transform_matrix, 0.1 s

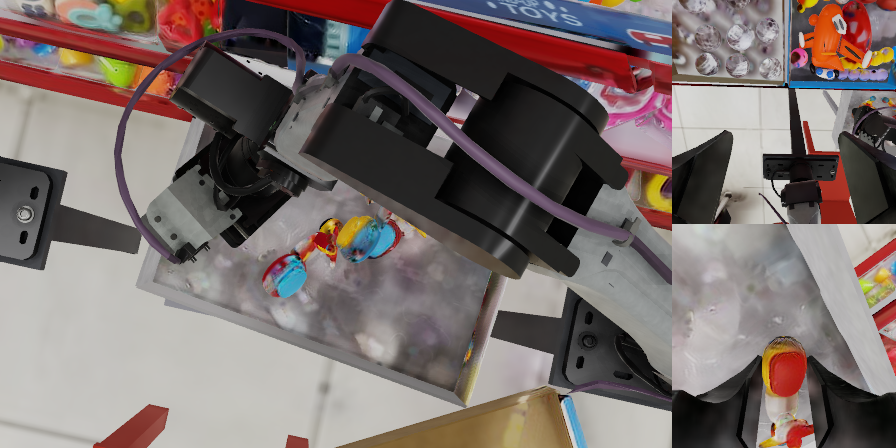R 81 88 45, -34 37 -86, 58 81 12, 35. L 276 360 538, 45 1 -89, 3 -100 1, 87. Camera -5 5 948, 7 -2 -100, 22 -98 4
right matrix: -0.744 0.576 -0.338 0.081 0.457 0.808 0.371 0.088 0.488 0.122 -0.865 0.045; gripper: 0.035
left matrix: 0.893 0.027 0.449 0.276 0.027 -1.000 0.007 0.360 0.449 0.006 -0.893 0.538; gripper: 0.087

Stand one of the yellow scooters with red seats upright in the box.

right matrix: -0.778 0.512 -0.365 0.075 0.397 0.850 0.346 0.081 0.488 0.124 -0.864 0.112; gripper: 0.000
left matrix: 0.893 0.027 0.450 0.276 0.027 -1.000 0.007 0.360 0.450 0.006 -0.893 0.539
